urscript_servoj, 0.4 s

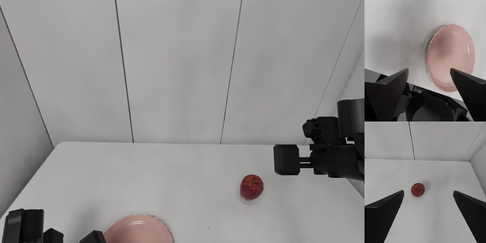R joints 1 82 111 -68 0 -1, 353 -249 276, 77 0 -63, 1 -100 1, 86. L joints 19 53 57 -73 21 -18, 196 249 72, 44 -24 -87, 43 -79 43, 72. Camera -27 49 617, 84 -2 -54, -1 -100 3
servoj([0.0091, 1.4270, 1.9331, -1.1900, 0.0084, -0.0134]) # right
rq_move(1) # right
servoj([0.3275, 0.9307, 1.0012, -1.2659, 0.3728, -0.3086]) # left
rq_move(40) # left

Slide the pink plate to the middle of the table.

servoj([0.2690, 0.9499, 0.9185, -1.1514, 0.3495, -0.3659]) # left
rq_move(165) # left
